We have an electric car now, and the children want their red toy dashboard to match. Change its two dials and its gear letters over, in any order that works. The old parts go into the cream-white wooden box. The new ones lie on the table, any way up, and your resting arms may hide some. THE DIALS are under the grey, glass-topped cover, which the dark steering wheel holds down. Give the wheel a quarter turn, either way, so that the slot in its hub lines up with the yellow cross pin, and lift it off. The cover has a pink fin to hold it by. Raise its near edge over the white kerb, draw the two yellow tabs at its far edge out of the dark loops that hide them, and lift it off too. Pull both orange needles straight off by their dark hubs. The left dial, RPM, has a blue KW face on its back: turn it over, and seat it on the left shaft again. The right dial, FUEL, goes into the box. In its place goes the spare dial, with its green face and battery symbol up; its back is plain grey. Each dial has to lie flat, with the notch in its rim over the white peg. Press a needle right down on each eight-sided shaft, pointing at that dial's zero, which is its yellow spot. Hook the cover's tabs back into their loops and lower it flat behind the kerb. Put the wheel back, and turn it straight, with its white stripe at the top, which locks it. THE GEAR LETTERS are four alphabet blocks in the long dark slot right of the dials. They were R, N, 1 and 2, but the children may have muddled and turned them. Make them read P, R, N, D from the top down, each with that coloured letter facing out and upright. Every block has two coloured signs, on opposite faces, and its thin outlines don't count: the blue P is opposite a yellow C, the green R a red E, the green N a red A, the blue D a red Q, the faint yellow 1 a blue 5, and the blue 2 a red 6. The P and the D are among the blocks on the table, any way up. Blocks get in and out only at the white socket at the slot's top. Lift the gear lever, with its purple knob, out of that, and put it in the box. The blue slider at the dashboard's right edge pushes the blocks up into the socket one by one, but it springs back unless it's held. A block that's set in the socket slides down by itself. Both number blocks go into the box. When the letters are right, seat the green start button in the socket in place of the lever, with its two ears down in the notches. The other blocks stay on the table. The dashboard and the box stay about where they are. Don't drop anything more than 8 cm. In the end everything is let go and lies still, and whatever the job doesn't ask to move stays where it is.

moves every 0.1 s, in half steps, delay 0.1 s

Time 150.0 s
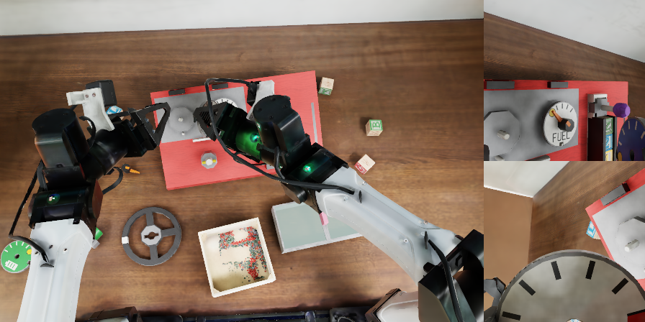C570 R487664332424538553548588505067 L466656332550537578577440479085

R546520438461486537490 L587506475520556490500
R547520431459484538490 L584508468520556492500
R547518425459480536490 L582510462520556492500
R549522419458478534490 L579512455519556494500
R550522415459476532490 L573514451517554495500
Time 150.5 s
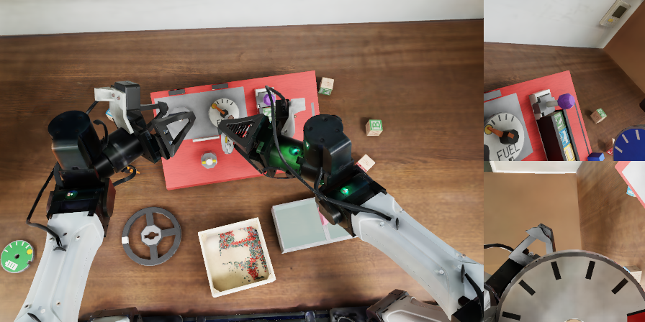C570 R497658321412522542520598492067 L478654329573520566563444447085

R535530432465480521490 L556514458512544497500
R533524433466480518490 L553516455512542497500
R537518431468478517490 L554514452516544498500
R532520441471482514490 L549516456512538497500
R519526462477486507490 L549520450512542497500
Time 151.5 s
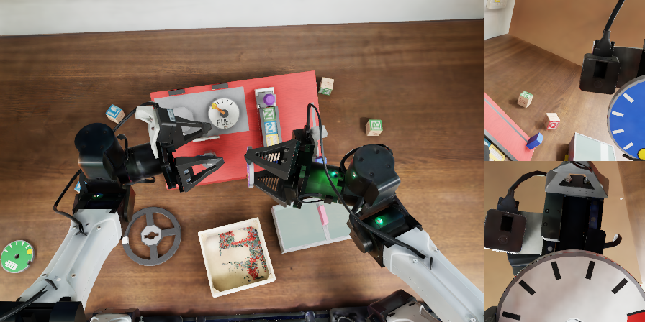C570 R506652305403507525501597476067 L494656314596504528528464411085

R505538502491500495490 L532520457506528500500
R502526504494500496490 L528520463503524501500
R502516504 L525518471503522501500
R501510502 L524518473504520500500
R500506500 L522518474503518501500
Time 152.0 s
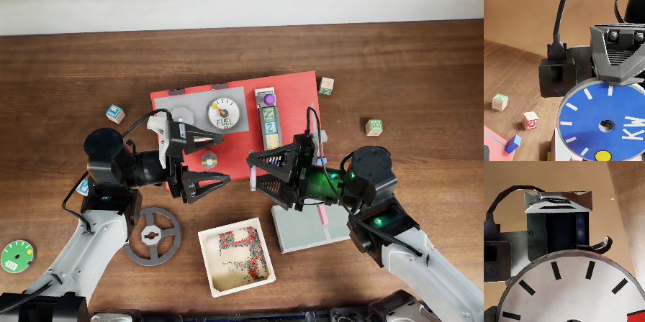C570 R507656305403510524502596472067 L498657309599503516516471406085

R500504500 L522518474502518499500
L521516476502516499500
L516518481498514501500
L513516484494510500500
L510514487494510500500
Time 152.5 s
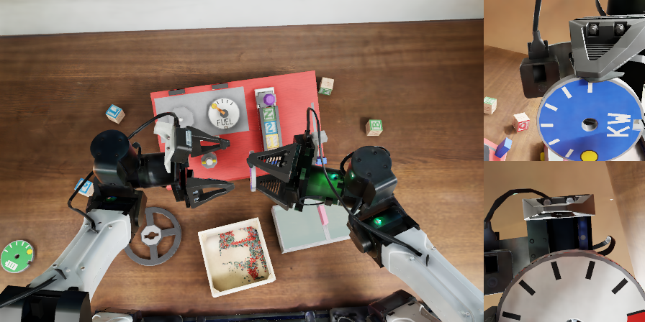C570 R507657305404510524503596472067 L500658306599502511511475404085

L511512489496508500500
L511512489496508500500
L511512489494508500500
L508512493494506500500
L504506494
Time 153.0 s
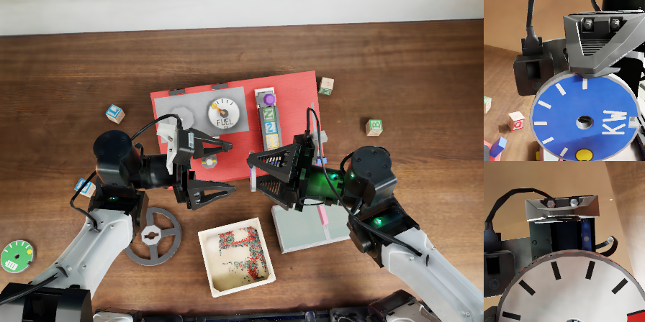C570 R507657305404510524503596472067 L501658305600502508508474404085

L501504497
hold
hold
hold
R501500502
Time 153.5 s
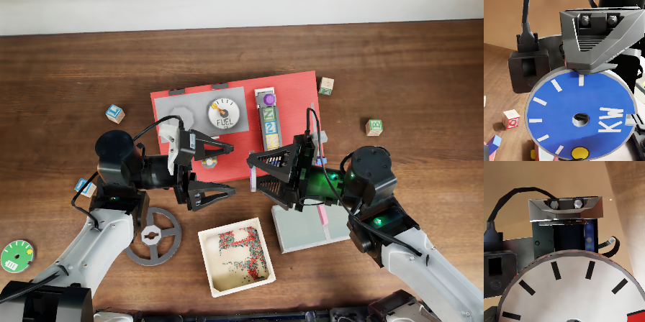C570 R507657305404510524503596472067 L501659305600502507507473404085

R500502504
R500502504
hold
R501496502
R501494502
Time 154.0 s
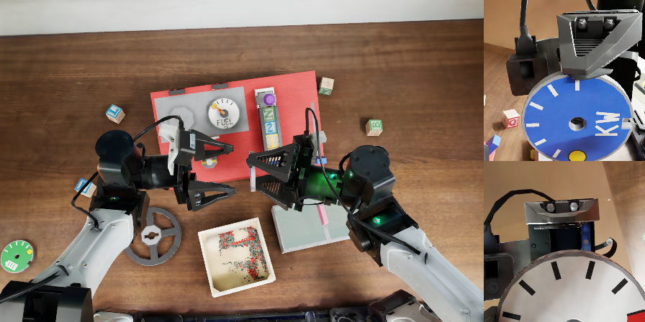C570 R507658305404511524503596471067 L501659305600502507507473404085

R501494502
R501496502
R501496502
R501496502
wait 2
L502498499
L503496497
L503494497497500499500
L501494497
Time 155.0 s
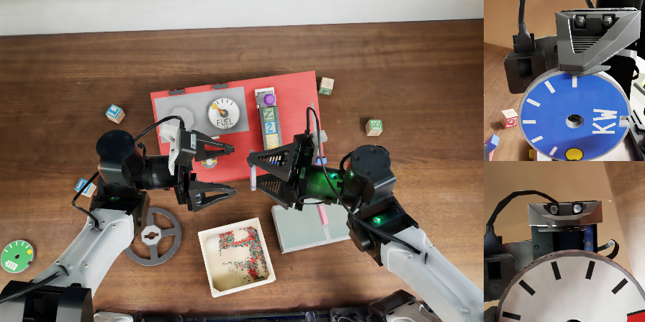C570 R507658306404510525503596471067 L501659304600502506507472404085

L499494498
L500494500
L500494500
L500494500
L500496500
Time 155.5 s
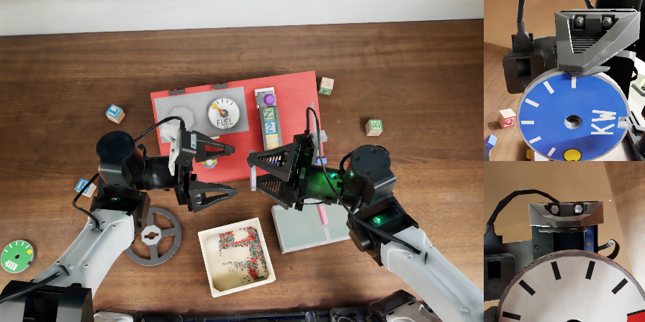C570 R507658306404510524503596471067 L502659304600502506507471404085

L500496500
hold
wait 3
L510502498504500500500
L519508499506504500500
L526508500
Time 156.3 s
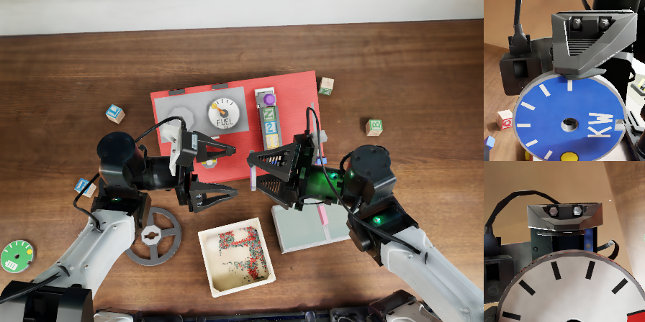C570 R507658306404510524503596471067 L503658303600502505505473404085

L525512507
L517514510
L514512514496496500500
L514510514
L518514512492498501500
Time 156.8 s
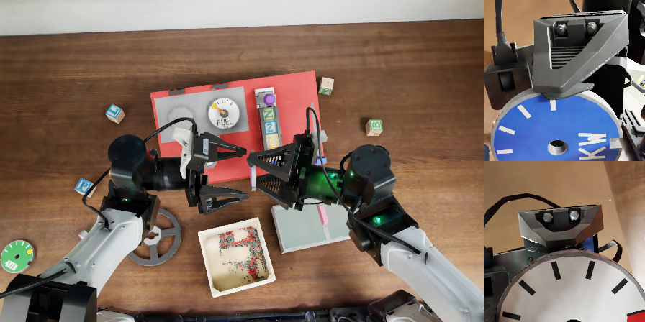C570 R507658306404510524503596471067 L507658303600501503503477403085

L512514513492498501500
L512512513494498500500
L514510514494498502500
L512510513494498502500
L505508513
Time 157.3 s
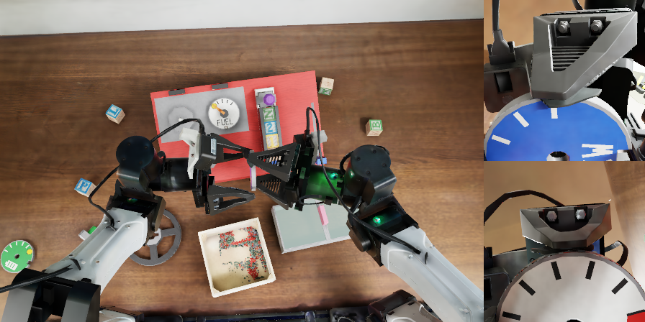C570 R507658306404510524503596471067 L510659302600501503503474403085

L502504514
L502504514
L501504513
L501504513
L503500512
L502496510
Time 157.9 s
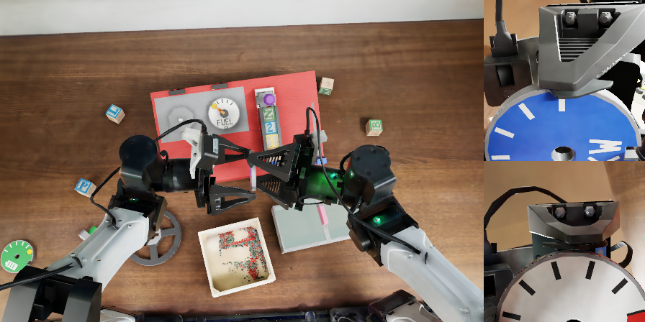C570 R507658306404510524503596471067 L510660303600502504504472404085

L501494508
L500496504
hold
hold
hold
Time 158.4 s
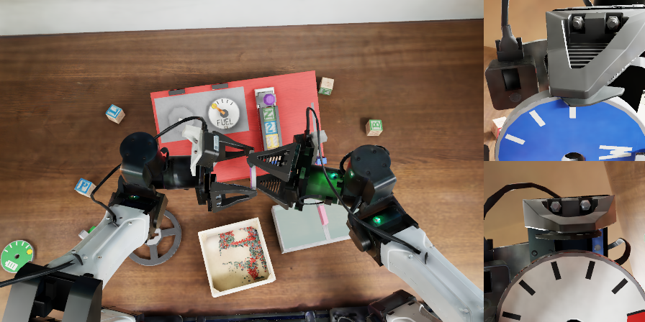C570 R507658306404510524503596471067 L510660304600502504504474404085

L500500500500500500460
L500500500500500500460
L500500500500500500460
L499500498500500500460
L500500500500500500460
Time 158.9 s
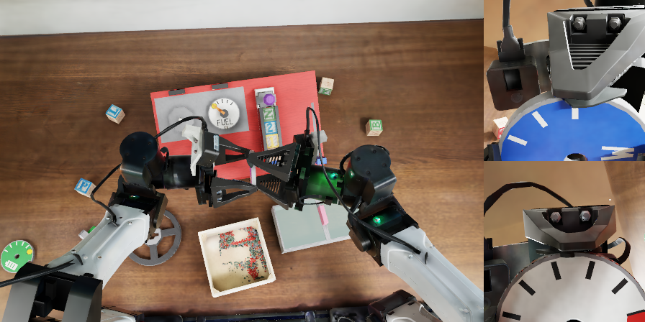C570 R507658305403510524503596471067 L510660304600502504505474404068

hold
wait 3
R500498500500500500522
R499498498500500500522
R499498498500500500518
hold
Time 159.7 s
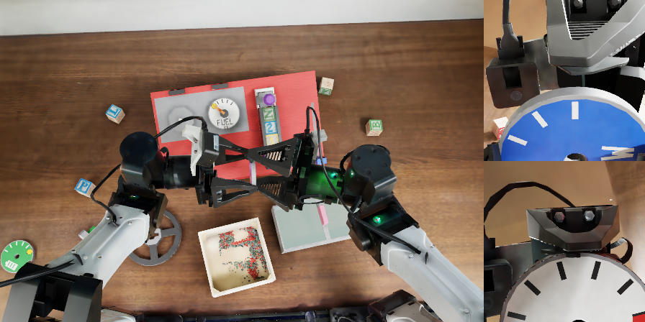C570 R507657306403510524503596472087 L510660304600502504505474404068

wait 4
R513502495
R521500494
R527500491
R519502488
R516508485
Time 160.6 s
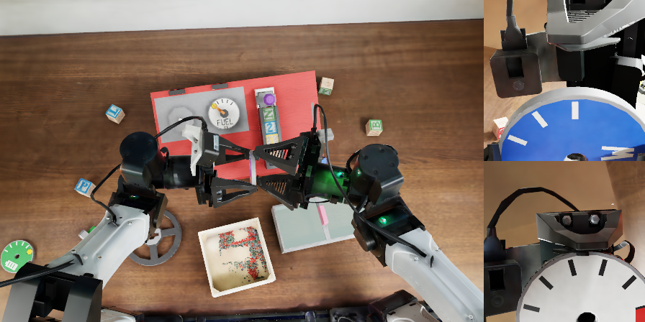C570 R510656306404510526502596472087 L510660304600502504505474404068

R517512484
R520512485
R521514483
R520516481
R515518483
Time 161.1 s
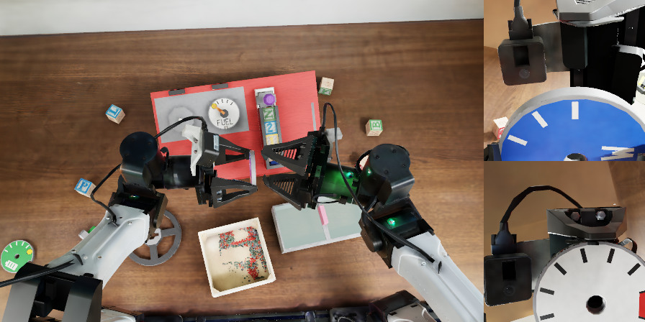C570 R513654306404509527502596474087 L510660304600502504505474404068

R508522484495496498500
R505526485493496499500
R504524488493498499500
R504524488493498499500
R504522488496498500500
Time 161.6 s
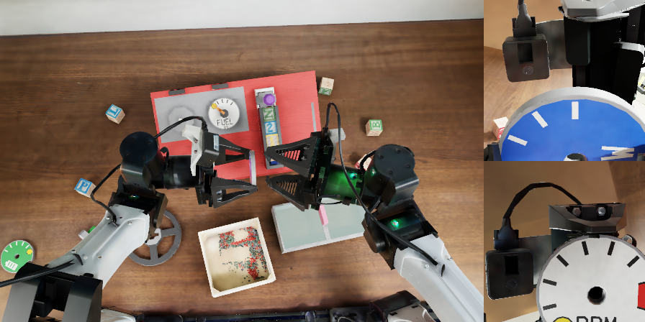C570 R514654305404509526502596473087 L510660304600502504505474404068

R503518490
R502508495
hold
hold
hold
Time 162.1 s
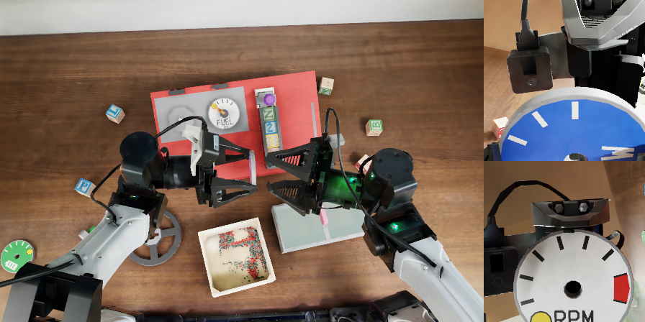C570 R514657304404510525503596472087 L510660304600502504505474404068

hold
hold
R521500520501510493500 L492500529502488504490
R542498539505522487500 L486500560505474507490
R542490544512524487500 L483496565511472506490
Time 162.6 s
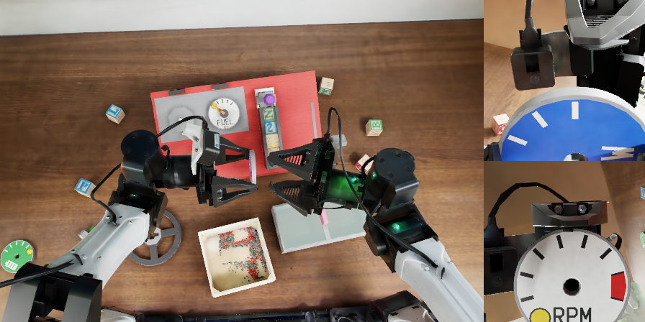C570 R517659305405513527504595469087 L510661306600503506507471404068

R542472554525526481500 L480500579517464510490
R546468565526530474500 L479508591516460517490
R537468558526526479500 L481506575515466516490
R542470561528528473500 L478506578519464520490
R554478562523532467500 L476512583519462527490
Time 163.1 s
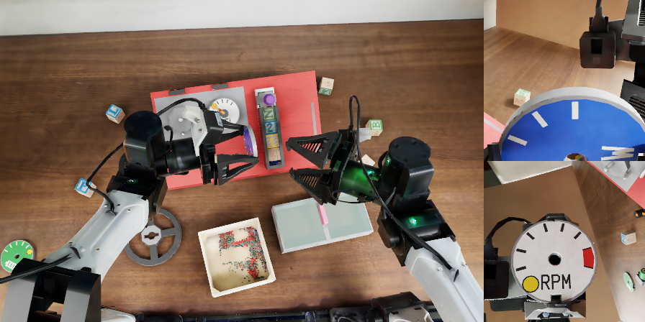C570 R525660312412522542510595471087 L509662318596512525527476407068

R566478566523536460500 L472520589521460535490
R573476568526536457500 L467522589523460540490
R576480560523534452500 L465524579523464545490
R580484554520532449500 L463524573521468547490
R582484547519528445500 L459526564520472550490
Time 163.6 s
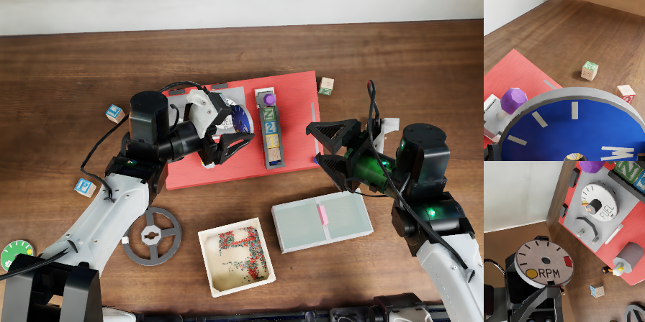C570 R537661321429539559527592472087 L505668332583532545551490414068

R586484543516526444500 L460526555519476551490
R587488534513524443500 L461526546517482553490
R589490528508522441500 L460524540516486554490
R590492519504518440500 L460522534514488555490
R592490514503516438500 L457522528512490556490
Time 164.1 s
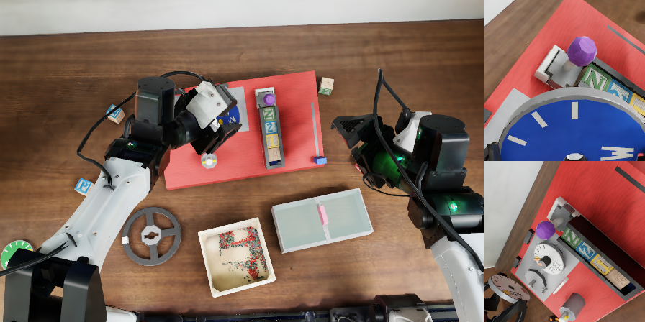C570 R551662324454557568551580467087 L498675340562555556561512421068

R593490505501514439500 L455520523510494556490
R592490499497512439500 L454518519508496557490
R592488493493510440500 L452514515506500556490
R591488489490508439500 L453512513506502556490
R590496483488504440500 L452508509504504557490
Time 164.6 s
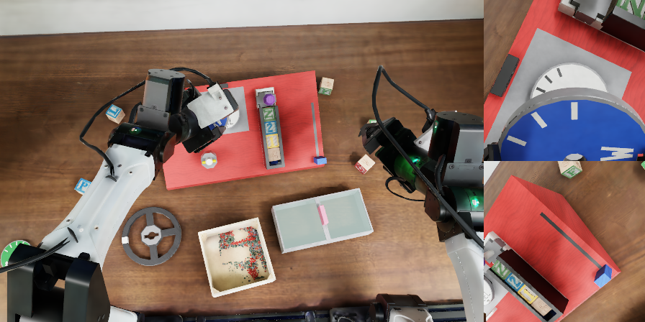C570 R567665321480573566571557458087 L490680341538573557553533422068

R589504479486504439500 L451508507501506556490
R564498487490502454500 L450504505501508556490
R540488499496500469500 L450502503500508554490
R526484505501500482500 L450500499498510555490
R517482506502502488500 L449500497496512554490
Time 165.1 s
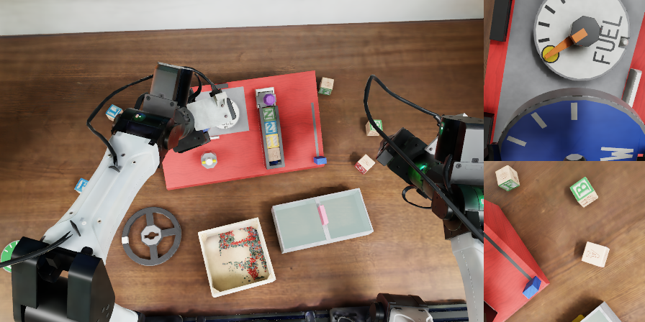C570 R577668317500580560582534455087 L481683340512585552535545418068

R513484505501502491500 L451504503495512552490
R511484506501502493500 L453510506494512548490
R509486505500502494500 L466508507497510536490
R506494504 L479512511500506522490
R503498503 L491512515502502510490
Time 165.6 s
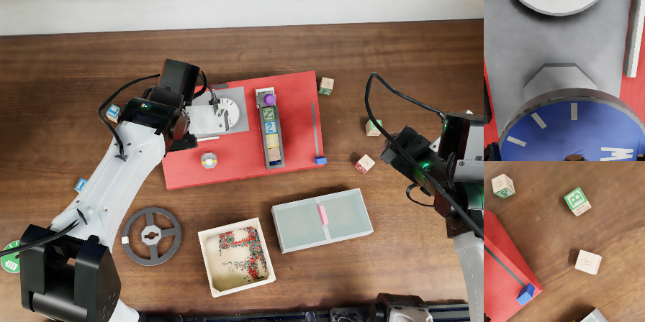C570 R579666318503579561583531454087 L473685339492588546515547413068

L495516515
L498516516
L497514514
L495516513
L494518511
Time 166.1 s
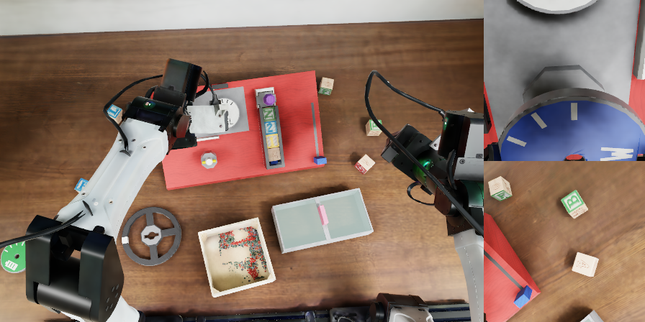C570 R579666318505580560583530454087 L473688342490588547513548413068

L493518509
L493514505
L494512502
L494510500
L494510500
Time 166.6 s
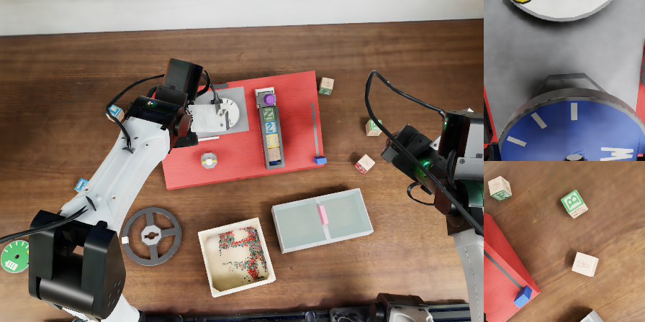C570 R579666318505580560583530454087 L473689343490588547512548413068

L494510500
L494510500
L495510498
L494512496
L494510496
L494508496
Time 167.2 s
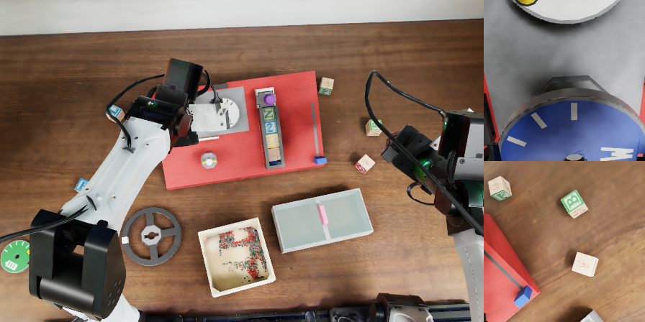C570 R579666318505580560583530454087 L473689343491587548512549414068

L495506498
L495504498
hold
hold
hold
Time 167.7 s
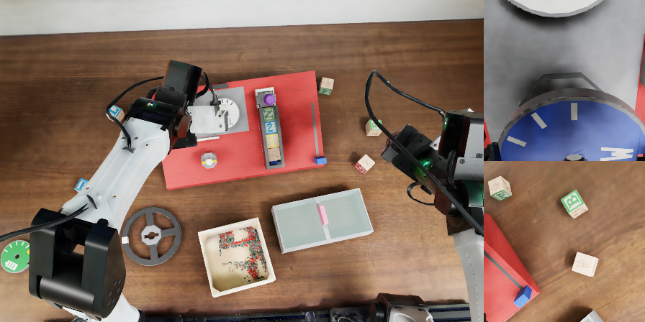C570 R579666318505580560583530454087 L472690343490588547513548413068

hold
L500502504503498501490
L497506510
L495506509503496501490
L495508504
L496506502
L498504501
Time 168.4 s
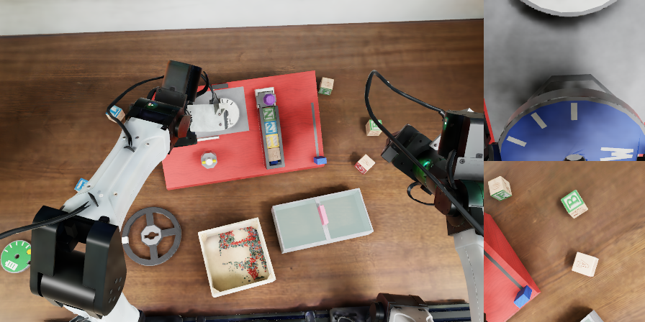C570 R579666318505580560583530454087 L472691344489587549513550414068

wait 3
L500504500
hold
L499506503
L500510504
L499512507
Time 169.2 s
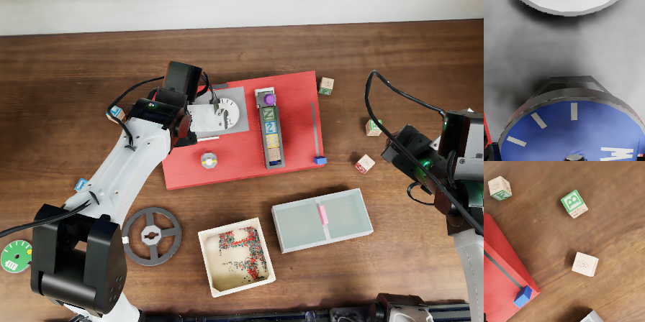C570 R579666318505580560583530454087 L472692345489587549514550414068

L499514507
L500508504
L501504502
hold
hold
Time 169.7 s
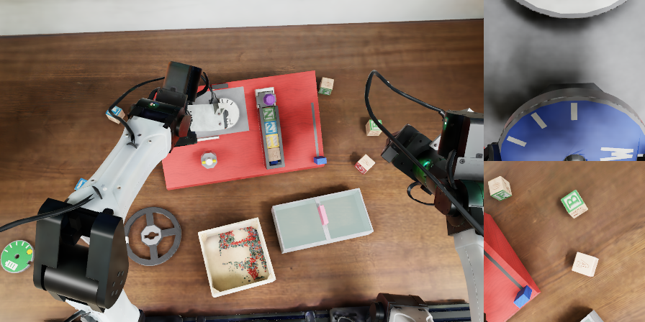C570 R579666318505580560583530454087 L471694346488587548514550414068

L501506502
L500510506
L499512507
L499512507
L499512507
L498512505
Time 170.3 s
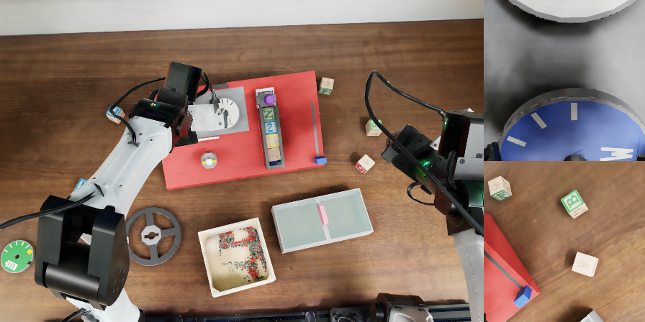C570 R579666318505580560583530454087 L472695346488587549515550415068

L498510505
L499504503
hold
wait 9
L499502503500502500516
L499502503500502500516
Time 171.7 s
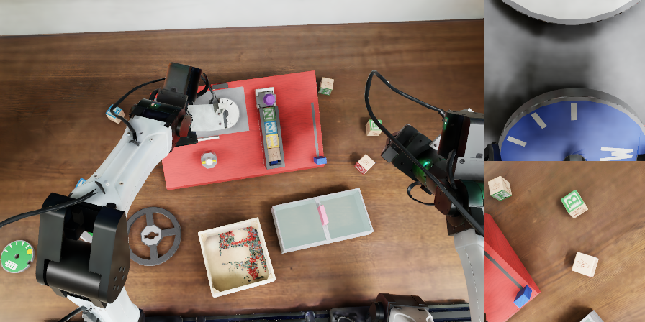C570 R579666318505580560583530454087 L471696347488587549514550414069

L498502501500502500514
L504498494
L506496493
L507494495
L507494495
L507496495
L508478484
L509462475
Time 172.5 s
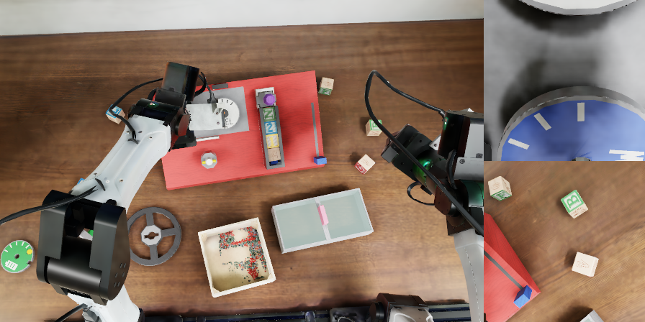C570 R579666318505580560583530454087 L470697348488587548514550414083

L513446473504490494500
L522428480512480487500
L527434487513466479500
L530442494513458473500
L532446504516452470494
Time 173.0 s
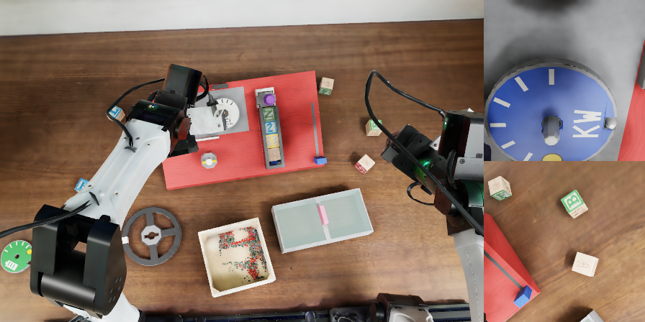C570 R579666318505580560583530454087 L471693341487589544523546414083

L530440516519448468494
L531438518521446468493
L529440518521446468500
L528444517521444468495
L526446515519444468500
